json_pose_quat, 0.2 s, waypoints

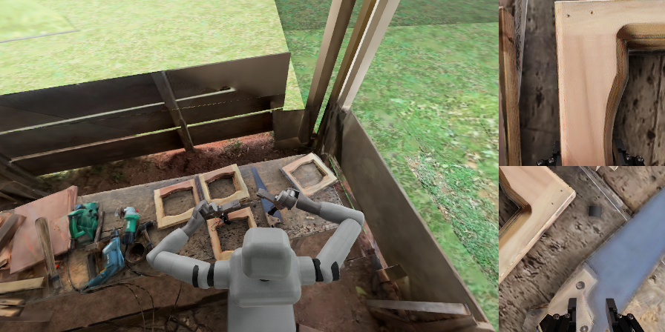R 385 -85 98, 16 25 -96, 84 -54 0, 31. L 378 182 16, 10 -36 -93, -96 -28 0, 54. Camera -120 44 1337, 56 -1 -83, -4 -100 -2
{"right": {"position": [0.385, -0.085, 0.098], "rotation": [0.069, -0.868, -0.473, -0.132], "gripper": 0.031}, "left": {"position": [0.378, 0.182, 0.016], "rotation": [0.115, 0.785, -0.589, 0.152], "gripper": 0.054}}

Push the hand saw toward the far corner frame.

{"right": {"position": [0.393, -0.070, 0.081], "rotation": [0.070, -0.867, -0.476, -0.131]}, "left": {"position": [0.377, 0.186, 0.022], "rotation": [0.116, 0.785, -0.590, 0.151], "gripper": 0.013}}
